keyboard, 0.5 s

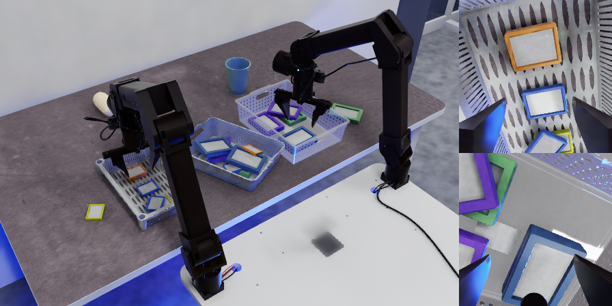R 212 896 1236, 3 100 0, 85 -3 -52, 80. L -238 898 1015, 2 100 -1, 91 -1 41, 64. Camera 955, 0 64 77, 100 0 0

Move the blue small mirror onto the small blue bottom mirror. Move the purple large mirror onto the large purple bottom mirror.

R> a8 r15 w24 k2 q34 l3 L> d40 r22 s68 e25 x8
